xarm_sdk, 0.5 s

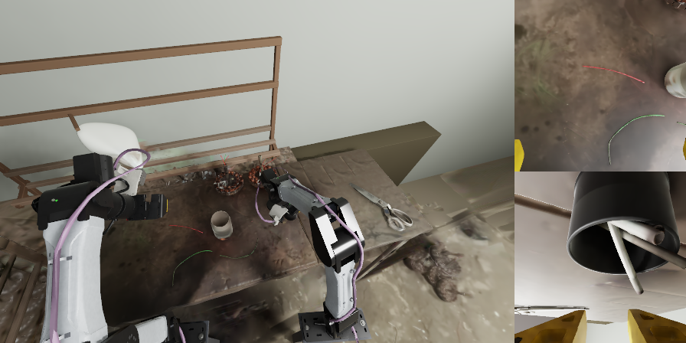R 403 -194 78, 28 -52 -81, 84 55 -6, 23. L 281 295 308, 49 1 -87, 0 -100 -1, 94. Camera -44 -8 817, 65 -4 -76, -7 -100 0
right.set_servo_cartesian([403.2, -194.3, 77.7, -175.7, 36.1, 125.7])
right.set_gripper_position(207)
left.set_servo_cartesian([281.4, 294.8, 308.0, -179.5, -29.2, 0.0])
left.set_gripper_position(850)

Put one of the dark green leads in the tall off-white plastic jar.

right.set_servo_cartesian([371.1, -153.4, 105.3, -176.3, 20.0, 126.3])
left.set_servo_cartesian([281.3, 294.8, 308.0, -179.5, -29.2, 0.0])
